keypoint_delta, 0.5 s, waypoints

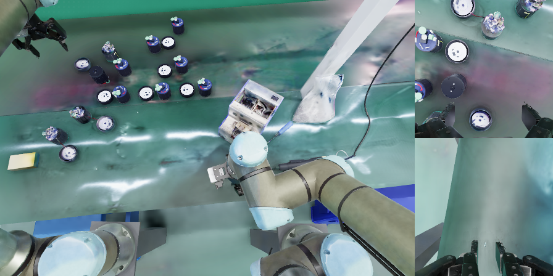R 84 725 138, -1 100 0, -28 0 96, 26. L -532 564 542, 0 100 0, -94 0 -33, 87. Camera 764, -1 93 37, 100 1 0

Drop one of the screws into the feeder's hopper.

R502528499500499505502499497 L500500500496500498504500501
